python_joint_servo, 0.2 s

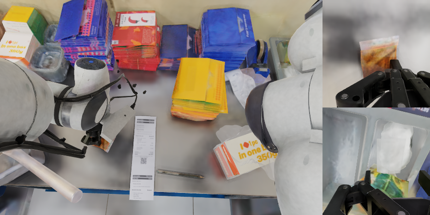R joints -150 -57 114 -98 67 118 -71, 645 -549 104, 17 3 -99, -21 98 0, 78. L joints -54 13 37 -148 -7 137 -75, 333 232 21, -33 15 -93, -84 40 36, 0. Camera 152 3 753, 41 1 -91, 4 -100 1
right.servo_j([-2.614, -0.988, 1.982, -1.717, 1.178, 2.055, -1.248])
right.gripper.move(0.078)
left.servo_j([-0.937, 0.234, 0.650, -2.582, -0.123, 2.392, -1.314])
left.gripper.move(0.000)

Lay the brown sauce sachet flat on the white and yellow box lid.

right.gripper.move(0.077)
left.servo_j([-0.919, 0.307, 0.619, -2.504, -0.165, 2.360, -1.292])
